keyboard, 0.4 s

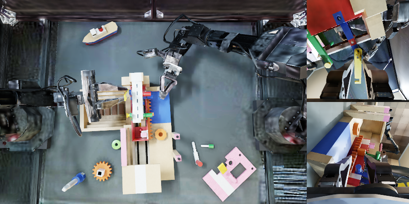R 34 615 105, -39 24 -89, 1 -97 -26, 26. L -86 521 88, 100 -2 5, -5 -35 94, 15. Camera 699, 0 99 12, 100 0 0

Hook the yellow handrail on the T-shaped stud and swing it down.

L> f3 s5 i16 j1 x15
